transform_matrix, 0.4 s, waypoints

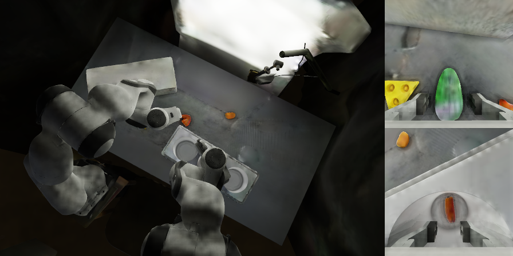R 313 -182 102, -1 1 -100, -49 -87 0, 34. L 390 114 15, 14 15 -98, 72 -69 0, 61. Camera 212 -154 1340, 16 9 -98, 48 -88 0
right matrix: 0.870 -0.493 -0.006 0.313 -0.493 -0.870 0.007 -0.182 -0.009 -0.003 -1.000 0.102; gripper: 0.034
left matrix: 0.677 0.723 0.141 0.390 0.707 -0.691 0.151 0.114 0.206 -0.003 -0.978 0.015; gripper: 0.061

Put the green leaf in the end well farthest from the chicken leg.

right matrix: 0.865 -0.502 -0.001 0.313 -0.502 -0.865 0.008 -0.182 -0.005 -0.006 -1.000 0.103
left matrix: 0.676 0.723 0.142 0.390 0.707 -0.691 0.151 0.113 0.207 -0.002 -0.978 0.015; gripper: 0.056
